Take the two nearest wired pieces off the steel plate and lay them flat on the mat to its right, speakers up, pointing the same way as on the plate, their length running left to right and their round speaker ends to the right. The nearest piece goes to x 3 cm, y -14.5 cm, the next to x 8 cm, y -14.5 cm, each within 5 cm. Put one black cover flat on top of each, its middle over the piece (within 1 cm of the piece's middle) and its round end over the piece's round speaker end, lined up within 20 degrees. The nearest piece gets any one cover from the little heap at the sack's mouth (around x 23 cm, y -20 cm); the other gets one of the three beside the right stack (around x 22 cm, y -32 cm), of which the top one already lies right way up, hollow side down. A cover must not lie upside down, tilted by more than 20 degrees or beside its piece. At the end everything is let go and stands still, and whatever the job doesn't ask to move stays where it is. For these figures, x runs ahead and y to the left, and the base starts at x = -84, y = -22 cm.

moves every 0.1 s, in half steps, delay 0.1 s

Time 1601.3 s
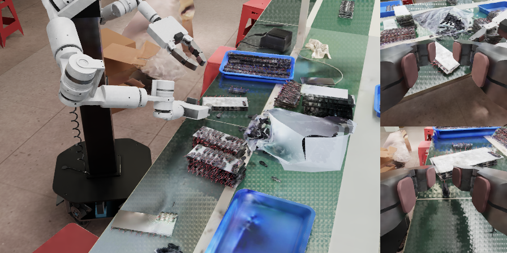C534 R512771694535544583591503460041e407683573 L508739730567546441432504426045e379726843 E500528

hold
hold
hold
hold
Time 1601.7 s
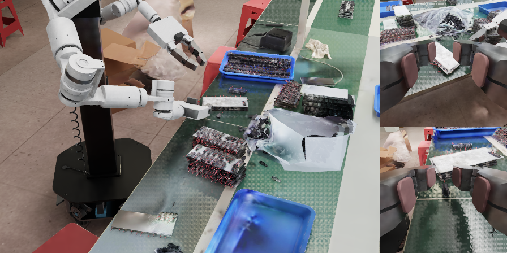C534 R512771694535544583591503460041e407683573 L508739730567546441432504426046e379726843 E500528

hold
hold
hold
hold
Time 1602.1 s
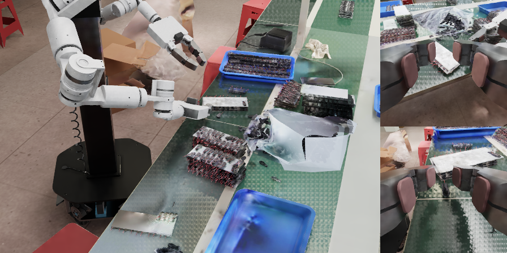C534 R512771694535544583591503460041e407683573 L508739730567546441432504426046e379726843 E500528

hold
hold
hold
hold
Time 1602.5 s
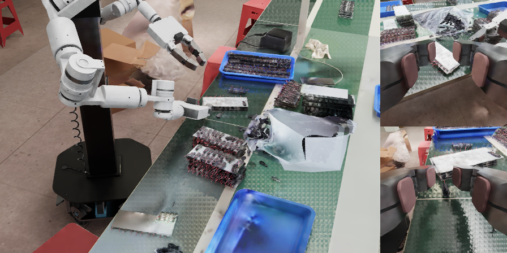C534 R512771694535544583591503460041e407683573 L508739730567546441432504426046e379726843 E500528

hold
hold
hold
hold
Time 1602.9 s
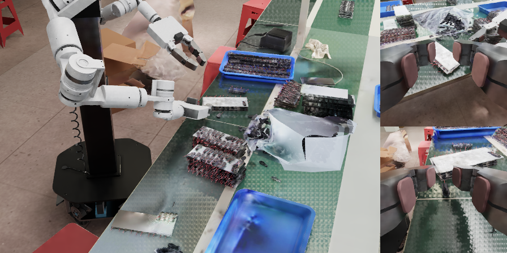C534 R512771694535544583591503460041e407683573 L508739730567546441432504426046e379726843 E500528

hold
hold
hold
hold
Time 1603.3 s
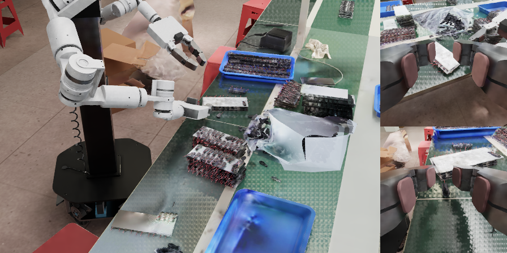C534 R512771694535544583591503460041e407683573 L508739730567546441432504426045e379726843 E500528

hold
hold
hold
hold
